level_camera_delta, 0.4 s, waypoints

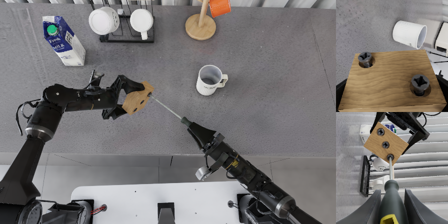R 82 620 160, -74 -1 67, 4 -100 3, 27. L -100 622 260, 78 57 26, 44 -80 41, 88. Camera 789, 1 94 33, 100 -1 0

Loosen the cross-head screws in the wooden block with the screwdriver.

R498500498476497520473 L484496508499495499459
